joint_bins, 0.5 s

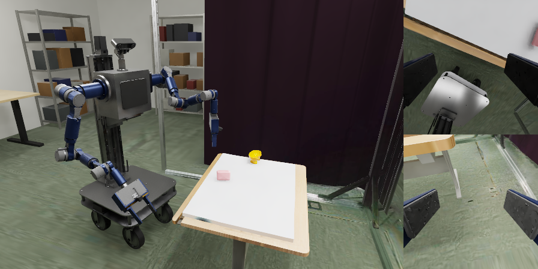R joints -103 79 102 -101 24 44 -13, 566 -384 -26, 73 1 -68, -1 -100 -3, 86. L joints -140 -119 92 -57 18 111 -53, 591 209 160, 0 1 -100, 57 -82 -1, 86. Torso joints 415. Base. Camera 1327 -1096 756, -50 79 -34, 85 53 0

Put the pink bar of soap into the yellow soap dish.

128 128 128 128 128 128 128 255 128 128 128 128 128 128 128 255 128 148 126 121
